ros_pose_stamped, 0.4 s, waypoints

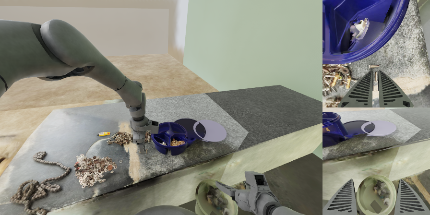R 352 -297 11, 71 1 -71, 1 -100 0, 119. L 533 132 19, 0 0 -100, -100 -5 0, 14. Base. Camera 39 24 638, 84 0 -55, 0 -100 0
right_pose: {position: {x: 0.3520, y: -0.2975, z: 0.0113}, orientation: {x: -0.924, y: -0.002, z: -0.382, w: 0.002}}
right_gripper: {position: 0.1189}
left_pose: {position: {x: 0.5327, y: 0.1321, z: 0.0188}, orientation: {x: 0.725, y: -0.689, z: 0.002, w: 0.001}}
left_gripper: {position: 0.0141}
base: {forward: 0.0000, left: 0.0000, turn_left: 0.000}

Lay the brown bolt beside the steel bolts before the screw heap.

right_pose: {position: {x: 0.3520, y: -0.2975, z: 0.0108}, orientation: {x: -0.925, y: -0.002, z: -0.381, w: 0.000}}
left_pose: {position: {x: 0.5338, y: 0.1327, z: 0.0537}, orientation: {x: 0.725, y: -0.689, z: 0.002, w: -0.001}}
left_gripper: {position: 0.0365}
base: {forward: -0.0004, left: 0.0003, turn_left: 0.001}
